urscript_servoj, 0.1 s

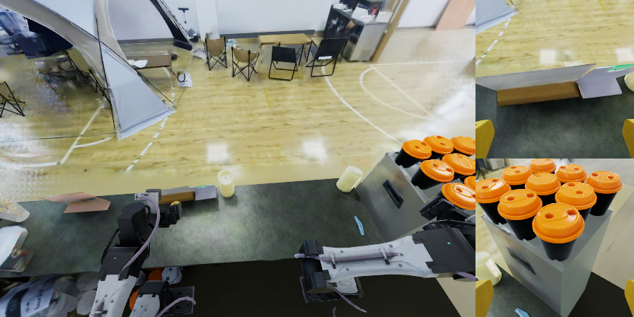R joints -95 50 80 -57 -38 -17, 83 -534 399, 55 -76 -35, -81 -59 -1, 94. L joints -4 41 41 -31 -1 -1, 272 296 227, 86 -4 -51, -4 -100 0, 93. Camera -61 28 850, 65 -3 -76, -7 -100 -2
servoj([-1.6646, 0.8666, 1.3898, -0.9861, -0.6606, -0.2934]) # right
rq_move(1) # right
servoj([-0.0640, 0.7178, 0.7237, -0.5445, -0.0107, -0.0127]) # left
rq_move(2) # left

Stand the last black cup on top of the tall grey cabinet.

halt
